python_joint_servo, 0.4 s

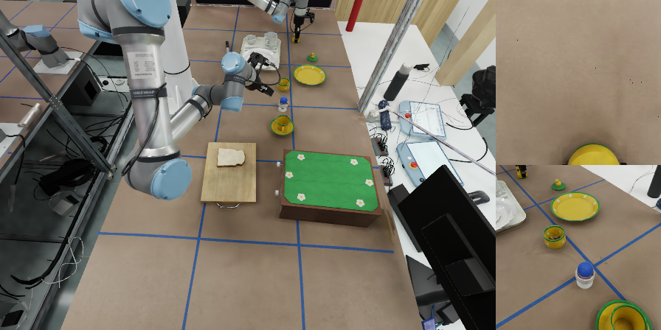R joints 34 -81 120 -50 102 22, 427 -191 253, 39 51 -77, 81 -59 1, 87. L joints -69 -117 -46 -128 -132 -29, 666 678 17, 0 0 -100, -3 -100 0, 52. Camera 400 -1124 1003, -2 57 -82, 100 5 0
right.servo_j([0.601, -1.422, 2.101, -0.872, 1.775, 0.390])
right.gripper.move(0.087)
left.servo_j([-1.201, -2.046, -0.806, -2.233, -2.297, -0.514])
left.gripper.move(0.052)

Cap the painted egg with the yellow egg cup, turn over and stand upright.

right.servo_j([0.607, -1.451, 2.100, -0.724, 1.752, -0.017])
right.gripper.move(0.074)
left.servo_j([-1.239, -1.962, -1.119, -1.987, -2.339, -0.474])
left.gripper.move(0.012)
